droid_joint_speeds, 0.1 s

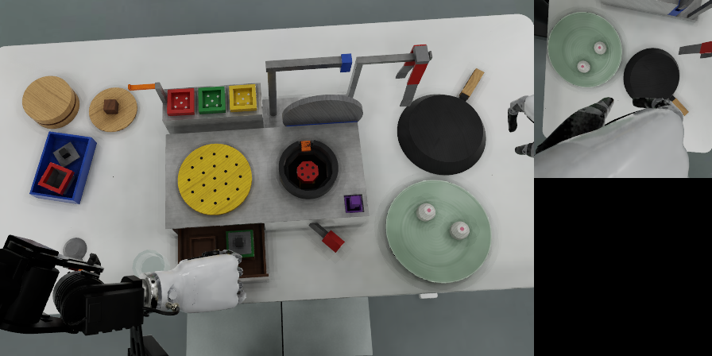R joints 43 -79 50 105 -88 36 -2, 393 -345 215, 6 18 -98, 98 15 9, 22, tips -1 126 192, 0 169 211, -15 120 159, -37 126 154, -58 132 150. L joints -102 29 60 -119 129 27 21, 221 93 42, 6 -7 -100, -3 -100 6, 16, tips 6 110 200, 7 161 212, 18 115 159, 40 119 155, 62 123 151. Camera 150 -4 866, 30 1 -95, -5 -100 -3

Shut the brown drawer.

[0.00, 0.00, 0.00, 0.00, 0.00, 0.00, 0.00, 0.73, 0.000, 0.000, 0.000, 0.000, 0.000, 0.000, 0.000, 0.000, 0.000, 0.000, 0.000, 0.000, 0.000, 0.000, 0.000, -0.04, -0.10, -0.08, 0.54, -0.40, 0.28, -0.51, 0.92, 0.000, 0.000, 0.000, 0.000, 0.000, 0.000, 0.000, 0.000, 0.000, 0.000, 0.000, 0.000, 0.000, 0.000, 0.000]
